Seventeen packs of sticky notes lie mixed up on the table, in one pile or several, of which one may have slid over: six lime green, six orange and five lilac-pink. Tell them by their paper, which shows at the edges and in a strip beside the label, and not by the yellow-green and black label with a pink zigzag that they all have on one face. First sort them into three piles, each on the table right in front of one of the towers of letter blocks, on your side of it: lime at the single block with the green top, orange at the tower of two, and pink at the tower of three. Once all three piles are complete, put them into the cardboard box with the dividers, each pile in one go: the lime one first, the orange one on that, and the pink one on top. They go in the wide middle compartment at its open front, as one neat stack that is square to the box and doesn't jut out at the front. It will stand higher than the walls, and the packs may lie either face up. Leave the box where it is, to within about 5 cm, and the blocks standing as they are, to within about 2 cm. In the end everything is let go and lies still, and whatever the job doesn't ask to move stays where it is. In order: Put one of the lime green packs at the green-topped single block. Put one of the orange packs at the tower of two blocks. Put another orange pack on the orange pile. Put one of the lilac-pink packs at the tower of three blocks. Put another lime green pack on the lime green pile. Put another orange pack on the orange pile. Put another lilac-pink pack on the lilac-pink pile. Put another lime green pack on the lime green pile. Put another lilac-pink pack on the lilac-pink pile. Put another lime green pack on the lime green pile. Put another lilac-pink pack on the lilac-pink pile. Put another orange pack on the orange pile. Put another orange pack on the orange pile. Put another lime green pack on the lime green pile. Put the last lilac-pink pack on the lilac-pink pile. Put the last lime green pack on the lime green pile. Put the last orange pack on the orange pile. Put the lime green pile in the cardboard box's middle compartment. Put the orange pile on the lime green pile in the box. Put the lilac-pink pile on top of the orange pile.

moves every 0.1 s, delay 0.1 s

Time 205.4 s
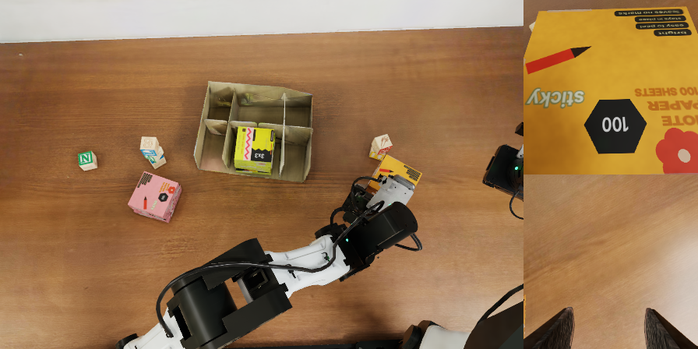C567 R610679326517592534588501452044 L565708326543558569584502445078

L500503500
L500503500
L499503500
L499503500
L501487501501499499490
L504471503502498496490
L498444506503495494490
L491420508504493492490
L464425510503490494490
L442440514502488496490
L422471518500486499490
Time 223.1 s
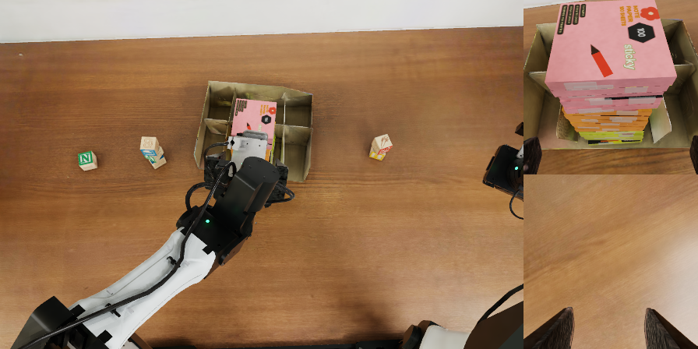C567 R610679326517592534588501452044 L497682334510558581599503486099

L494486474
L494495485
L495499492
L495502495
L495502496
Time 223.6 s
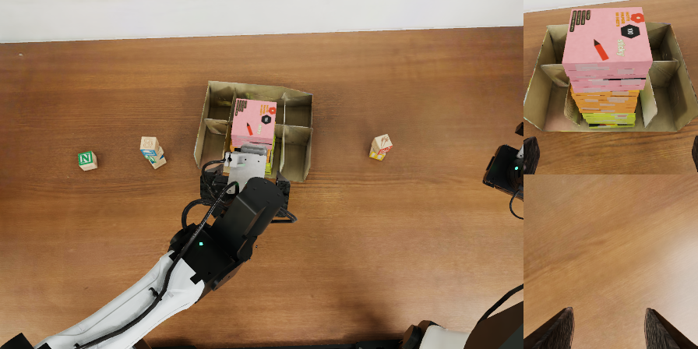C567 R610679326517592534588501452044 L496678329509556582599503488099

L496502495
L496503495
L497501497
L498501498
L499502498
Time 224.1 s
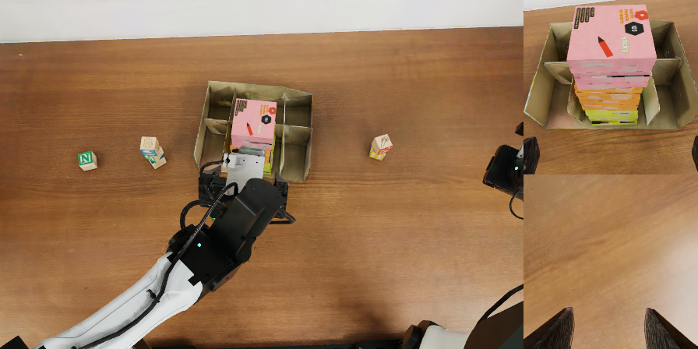C567 R610679326517592534588501452044 L495678328508557582599503488099

L499502499
hold
hold
hold
hold
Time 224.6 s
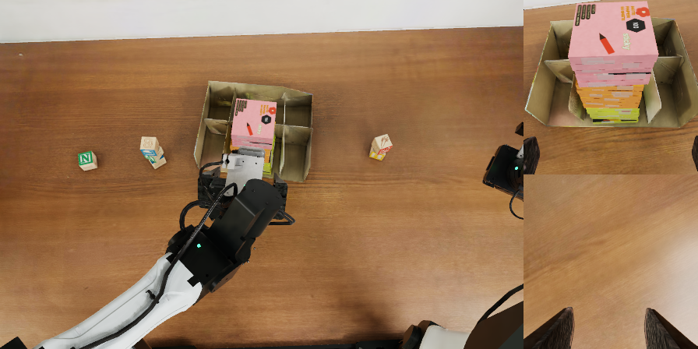C567 R610679326517593534588501452044 L495678327508558581599503488099

hold
hold
hold
hold
hold
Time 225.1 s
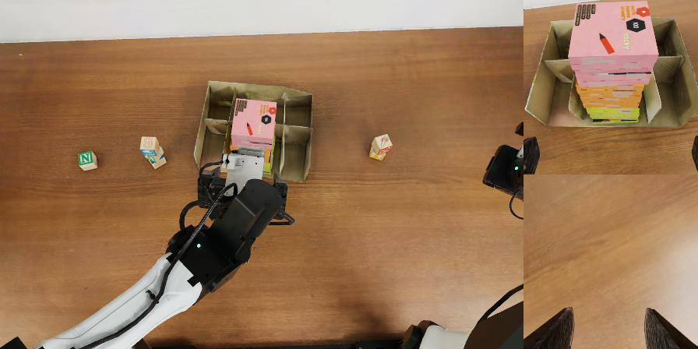C567 R610679326517593534588501452044 L495678327508558581599503488099

hold
hold
hold
hold
hold
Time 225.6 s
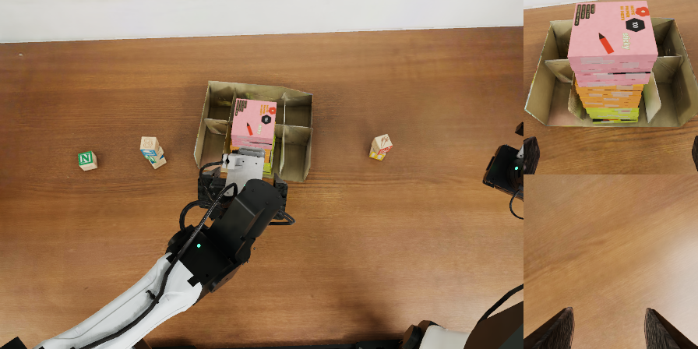C567 R610679326517593534588501452044 L495678327508558581599503488099

done
